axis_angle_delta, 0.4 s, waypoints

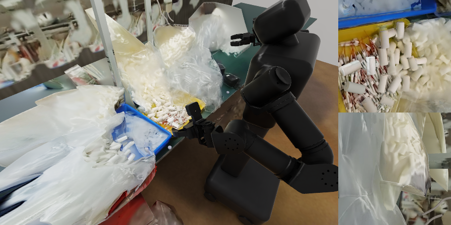R 370 -449 219, 90 34 -27, 35 -94 0, 94. L 268 326 97, 74 -30 -61, -37 -93 0, 94. Camera -10 805 765, 41 -56 -72, -81 -59 0

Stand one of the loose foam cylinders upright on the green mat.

left position: 1.5 -0.2 0.3; rotation: 0.29 0.40 -0.87 24.2; gripper: 6.7
